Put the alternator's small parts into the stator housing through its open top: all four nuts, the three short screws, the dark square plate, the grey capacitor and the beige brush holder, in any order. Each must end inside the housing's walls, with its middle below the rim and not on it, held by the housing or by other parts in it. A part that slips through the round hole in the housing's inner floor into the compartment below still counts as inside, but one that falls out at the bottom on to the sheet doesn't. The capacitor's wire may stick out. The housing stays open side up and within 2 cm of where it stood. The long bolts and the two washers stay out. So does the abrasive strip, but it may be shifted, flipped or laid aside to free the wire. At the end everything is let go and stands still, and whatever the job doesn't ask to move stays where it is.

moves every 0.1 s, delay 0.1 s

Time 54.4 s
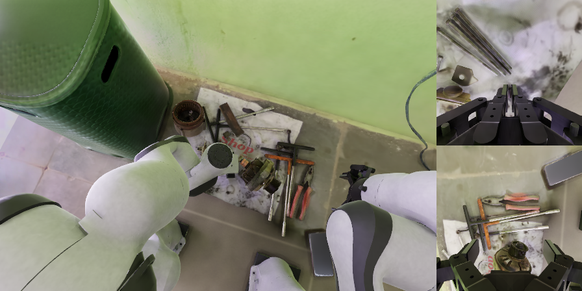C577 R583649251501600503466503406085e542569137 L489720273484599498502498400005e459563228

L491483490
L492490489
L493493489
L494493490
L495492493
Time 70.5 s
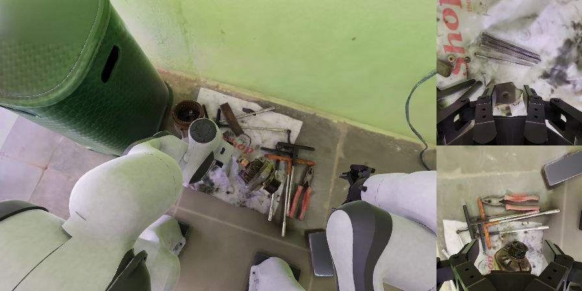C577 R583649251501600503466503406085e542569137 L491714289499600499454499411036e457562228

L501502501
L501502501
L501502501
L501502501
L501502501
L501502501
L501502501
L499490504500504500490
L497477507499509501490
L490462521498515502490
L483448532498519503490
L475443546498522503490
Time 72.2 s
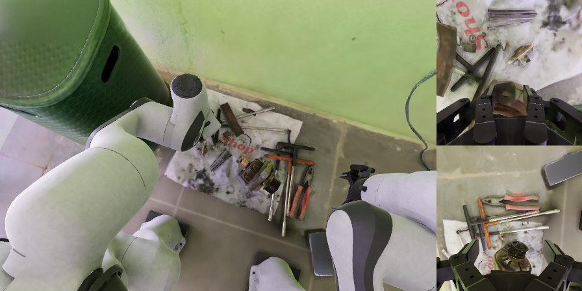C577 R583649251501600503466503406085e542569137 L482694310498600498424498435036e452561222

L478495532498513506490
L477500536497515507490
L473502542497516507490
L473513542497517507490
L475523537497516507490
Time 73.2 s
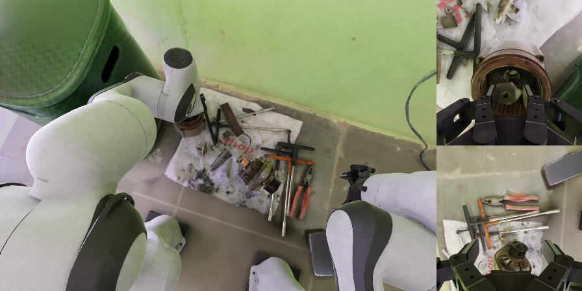C577 R583649251501600503466503406085e542569137 L472699327493600497408492462036e453565238

L493514508501502504490
L493511508501502504490
L493510508501502504490
L493510508501501504490
L493511508501501504490
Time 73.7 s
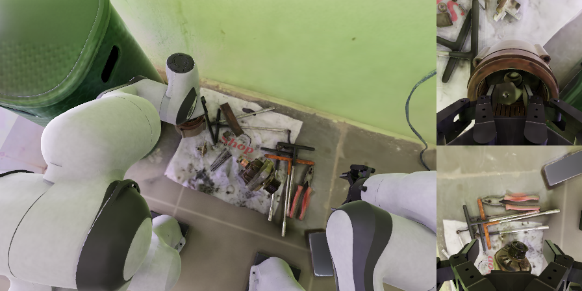C577 R583649251501600503466503406085e542569137 L472704327493600497408492463036e454567242

L492510508501501504490
L492507508501501504490
L492505508501501504490
L492503508501501504514
L492502508502501504505
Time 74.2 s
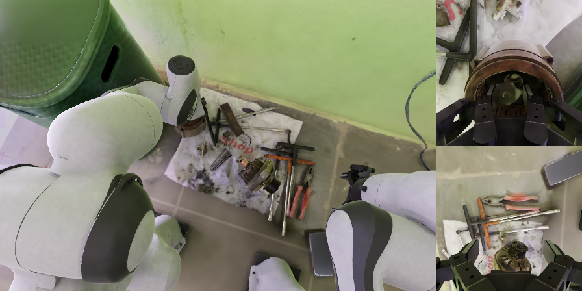C577 R583649251501600503466503406085e542569137 L472707327493600496408492463036e455568244

L492501508502501504505
L493501508501501504500
L495502506501500504500
L497502505
L499501502
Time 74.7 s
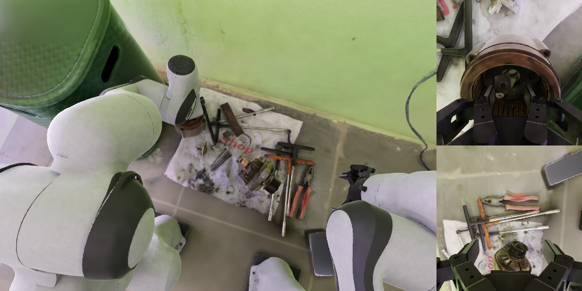C577 R583649251501600503466503406085e542569137 L470707329490599498407490464041e455568244

L501501501
hold
L501499499
L501498498
L500498498
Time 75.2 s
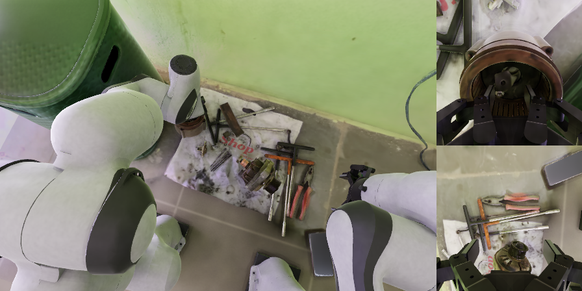C577 R583649251501600503466503406085e542569137 L470708330489599498408489463041e455568245

L500499498
L499499498
L499499498
L499499498
L500486498
L500474498
L502460496499501499500
L505448494499502498500
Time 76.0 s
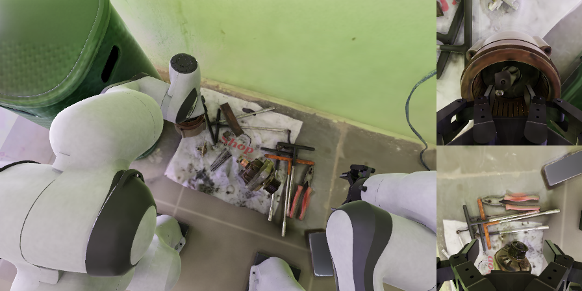C577 R583649251501600503466503406085e542569137 L470706330488599497408488463041e455568244

L517453484498504496500
L530462475497505494500
L534475471497505493500
L539489466496505493481
L539498462495506493481
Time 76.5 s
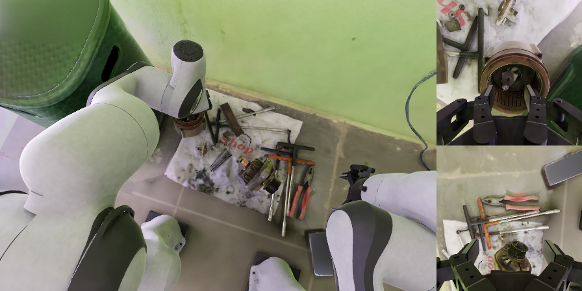C577 R583649251501600503466503406085e542569137 L476692327488599497407488466040e454564235

L539502460495505493482
L540506460495505492500
L540508460495505492500
L538509462496505492500
L537513464496505492500
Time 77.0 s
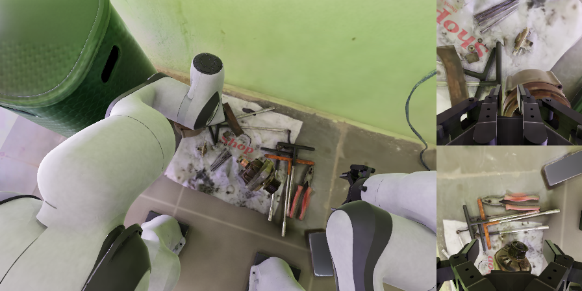C577 R583649251501600503466503406085e542569137 L490695316492599492405490472022e456564232

L536518467497505492500
L535522470497505492500
L532530473497505492500
L530538477496505492500
L527542480496505492500
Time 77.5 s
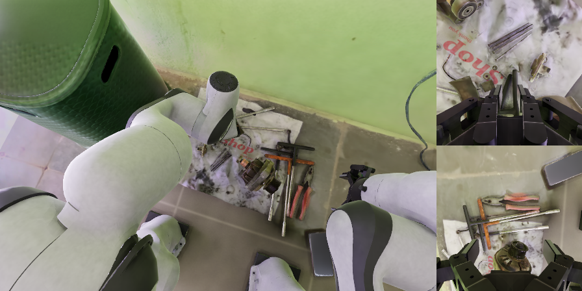C577 R583649251501600503466503406085e542569137 L501701305495599488403493477022e459564233

L521543486496504493500
L516540490496504493500
L513534494497503493500
L511525497498502494500
L510519499498501494500
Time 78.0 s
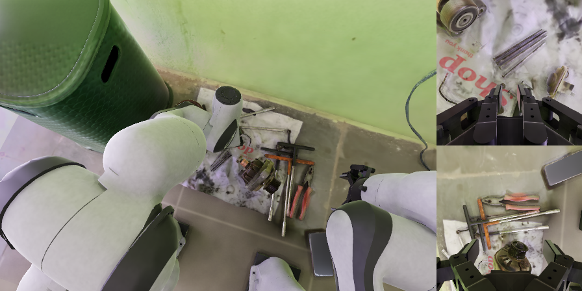C577 R583649251501600503466503406085e542569137 L506715300498599485402495482022e464568241

L510515500499501495500
L510513501499501495500
L509512502500500495500
L509513502500500495500
L509513502500500495500
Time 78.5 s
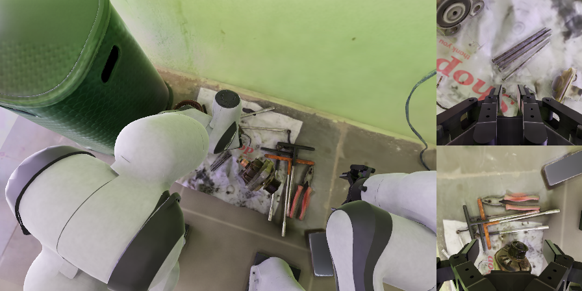C577 R583649251501600503466503406085e542569137 L506719300498599484402495483022e465570245

L509514501499501495500
L508512501499501495500
L508509502499501495500
L508506502500500495500
L508504503500500495500
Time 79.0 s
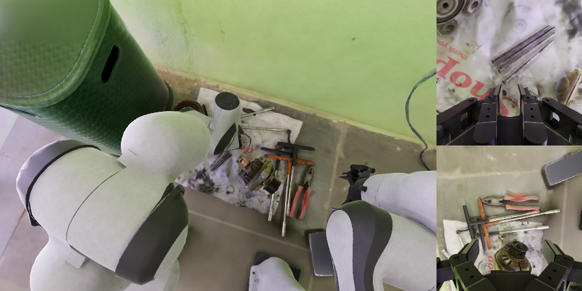C577 R583649251501600503466503406085e542569137 L506723300498599484402496483022e466571247

L508503502500500495500
L508503502500500496500
L506503501499500496500
L504502501
L502502501
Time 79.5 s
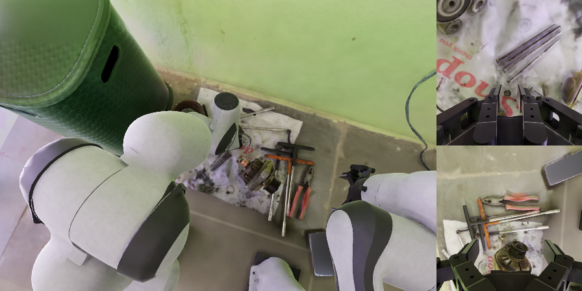C577 R583649251501600503466503406085e542569137 L508723300501599484401498483022e466572248

hold
hold
hold
hold
hold
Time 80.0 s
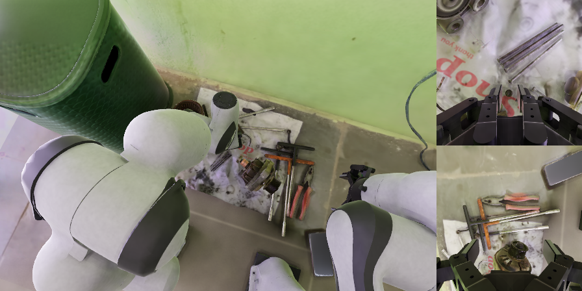C577 R583649251501600503466503406085e542569137 L508724300503599483401500483022e466573249

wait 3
L500501500
L500504500
L500506500
L501508500
L501508501
L501508501
L501507501
L501506501
L501505501
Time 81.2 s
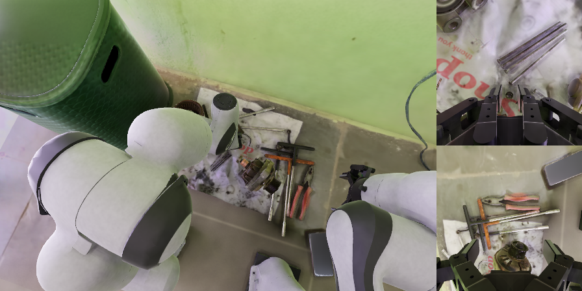C577 R583649251501600503466503406085e542569137 L509726300503598483401500483022e467574251

L501505501
L501504502
L501504502
L501503501
L500502501
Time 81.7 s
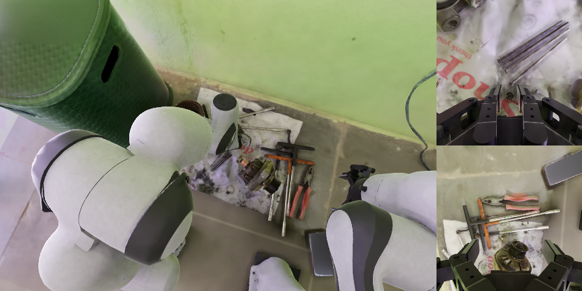C577 R583649251501600503466503406085e542569137 L509727300503598483402500483022e467574252

L500502501
L500502501
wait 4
L500500501
L500499501
L500499501501500501478
L500499501501500501478
L500499500501500501480
L500500500500500500491
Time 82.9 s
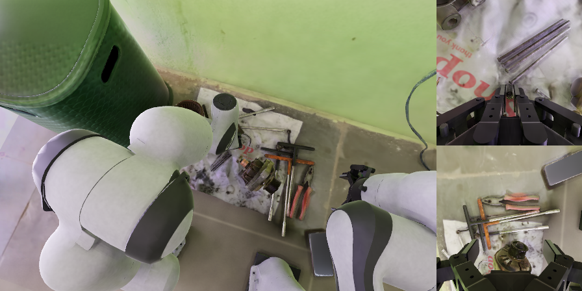C577 R583649251501600503466503406085e542569137 L509727301503599483402500483009e467574252

L500500500500500500491
L500500500500500500491
hold
hold
L499499499
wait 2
L499494499
L499490499
L499479499
L499469499
L499460498
L498453496
L497461495
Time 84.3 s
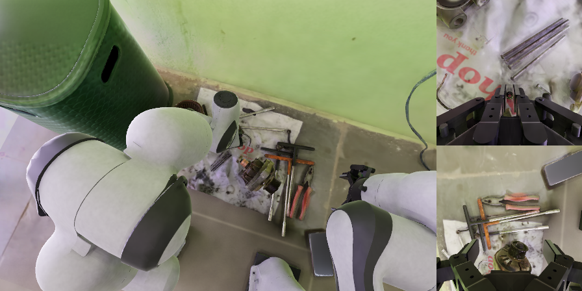C577 R583649251501600503466503406085e542569137 L510723302503599484401501483009e467573250

L497471493
L496481492
L495488490
L495490490
L495490490
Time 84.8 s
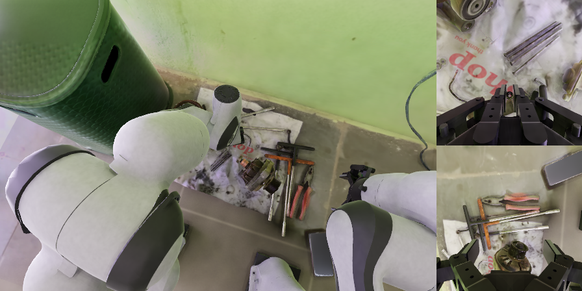C577 R583649251501600503466503406085e542569137 L510717303503599485401501484009e465570245

L496490491
L496491494
L497493496
L498497498
hold
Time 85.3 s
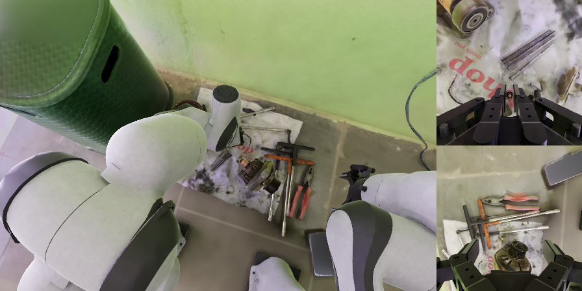C577 R583649251501600503466503406085e542569137 L509714301503599483401500483009e464568242

L501502500
L501503501
L502503502
L501502502
L501502502
L501502502
L501502502
L501502502
L500489503501498501491
L499475504503497502491
L488458513505494503491
L476443520507493504491
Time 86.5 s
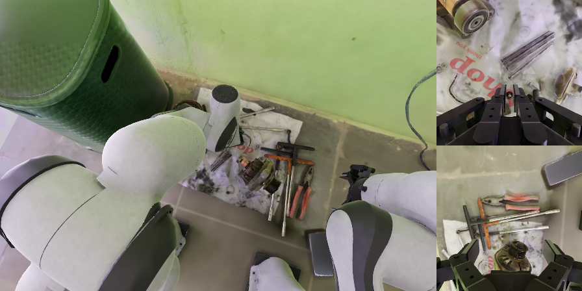C577 R583649251501600503466503406085e542569137 L509712301503599484402500481009e462567240

L464446526508493505491
L456455529508494506491
L453468529507494507491
L463481520505496507491
L464489520504496507491
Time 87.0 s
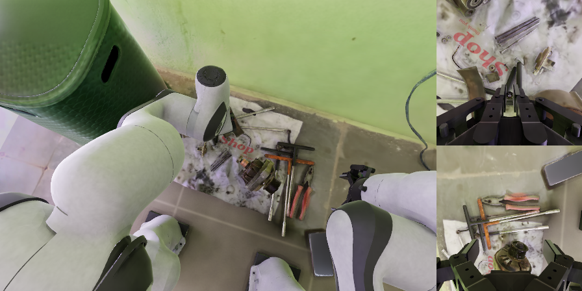C577 R583649251501600503466503406085e542569137 L498697311502600492404500472009e457563231

L463492522504496507491
L459491528505495507491
L466491524505496506491
L465494527505496507491
L464498528505496507491
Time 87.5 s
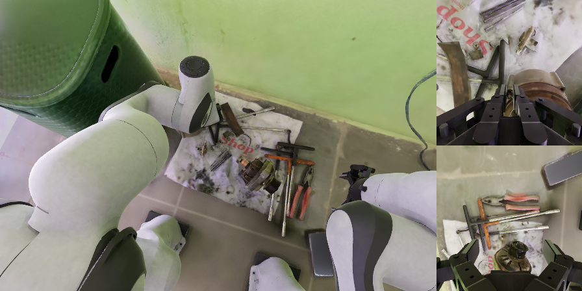C577 R583649251501600503466503406085e542569137 L486695318499600495406497467009e454563231

L461501532506496507491
L468502528505497506491
L469513529505496506491
L472521529505496506491
L476523526505497506491
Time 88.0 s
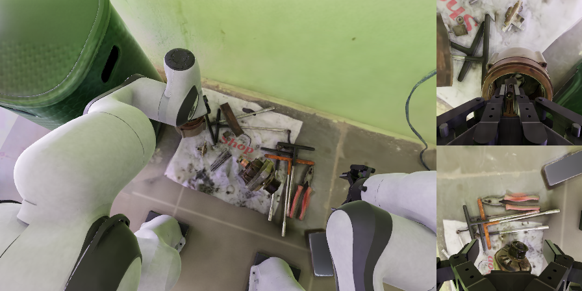C577 R583649251501600503466503406085e542569137 L475694326495600499408495461009e453563233

L484527521504498506491
L491527516504499505491
L495525512503500504491
L497522511503500504491
L496517510503500504491
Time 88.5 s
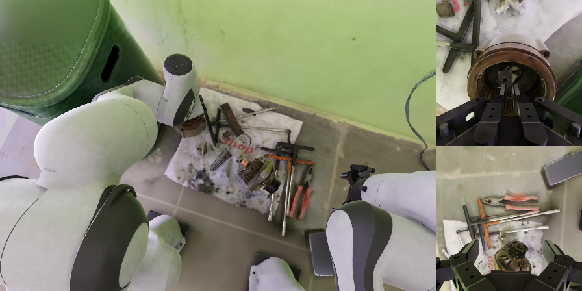C577 R583649251501600503466503406085e542569137 L471703329492600501409493458009e454566240

L496514510503500503491
L496512510503501503491
L496511510503501503491
L496512509503501503491
L497512509503501503491
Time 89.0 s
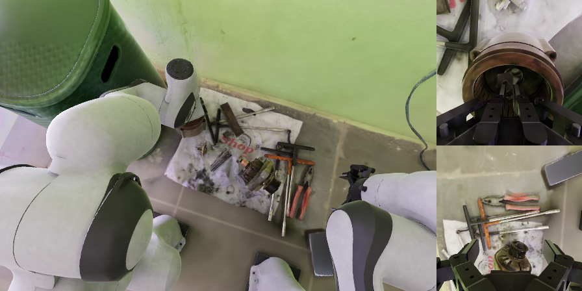C577 R583649251501600503466503406085e542569137 L470707329492600501410493458009e454568244

L497509509502501503491
L497507509502501503491
L497504509503501503514
L497503509503501503510
L497503509503501503510
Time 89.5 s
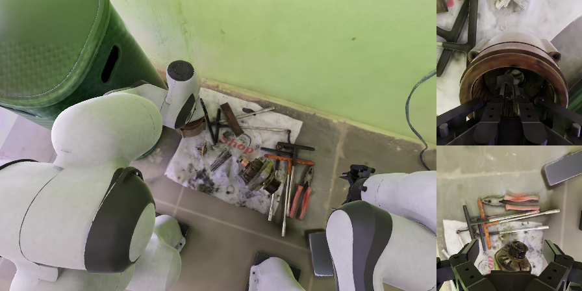C577 R583649251501600503466503406085e542569137 L470709329492600501410493458014e454568246

L496503509503501503500
L498503507502501503500
L499502505
L501502503
L502500501
